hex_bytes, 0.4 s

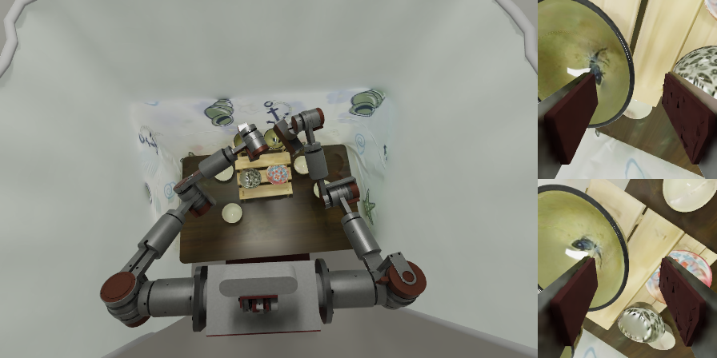R 52 1108 544, -12 97 20, 58 23 -78, 41. L -112 1109 525, -9 97 22, 36 24 -90, 42. Camera 1425, -1 95 32, 100 1 0

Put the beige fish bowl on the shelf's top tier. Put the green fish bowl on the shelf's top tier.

83C9F255681381A7FC2A57E49F157280A8118012BA
